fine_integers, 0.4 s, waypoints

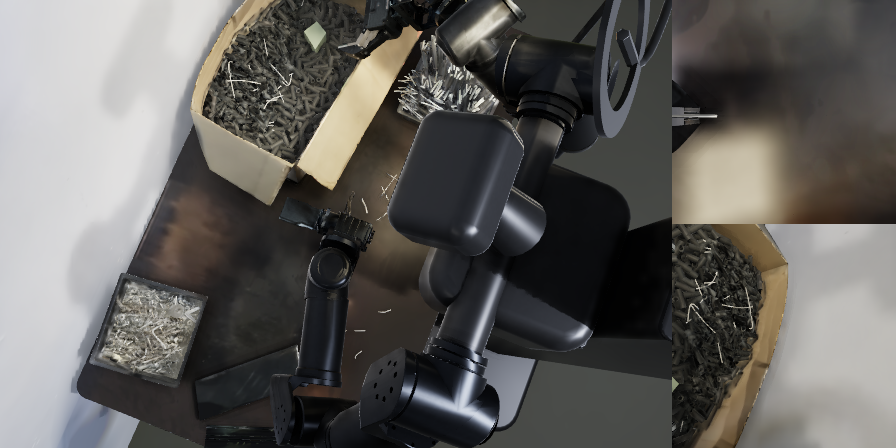R 355 -325 266, 79 23 -58, 26 -97 -2, 107. L 205 17 18, 0 0 -100, 0 -100 0, 2. Camera 151 194 1356, 6 -15 -99, -93 -38 0
35477,-32537,26596,-26491,-3367,-13692,10660,20466,1735,1763,31383,66,29,213

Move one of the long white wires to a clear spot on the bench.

35477,-32537,26596,-26491,-3367,-13692,10660,20445,1757,1738,31386,50,38,1713
